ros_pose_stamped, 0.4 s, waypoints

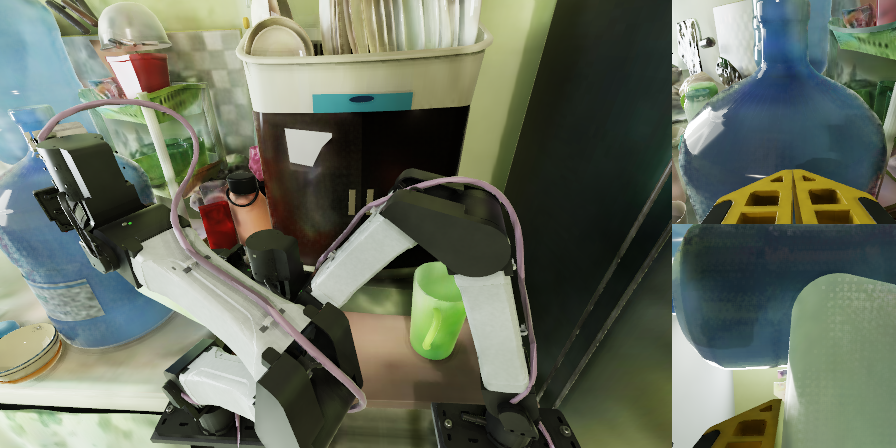R 159 290 213, 36 93 -2, 0 -2 -100, 9. L 147 431 382, 64 77 2, 76 -64 2, 0. Camera -259 1 559, 85 8 -52, 7 -100 -3
right_pose: {position: {x: 0.1591, y: 0.2898, z: 0.2132}, orientation: {x: -0.701, y: 0.127, z: -0.132, w: 0.689}}
right_gripper: {position: 0.0085}
left_pose: {position: {x: 0.1474, y: 0.4312, z: 0.3825}, orientation: {x: -0.632, y: -0.302, z: -0.650, w: 0.295}}
left_gripper: {position: 0.0000}

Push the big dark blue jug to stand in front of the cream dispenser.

right_pose: {position: {x: 0.1602, y: 0.2979, z: 0.2126}, orientation: {x: -0.702, y: 0.126, z: -0.128, w: 0.689}}
right_gripper: {position: 0.0000}
left_pose: {position: {x: 0.1590, y: 0.4366, z: 0.2999}, orientation: {x: -0.626, y: -0.271, z: -0.673, w: 0.286}}
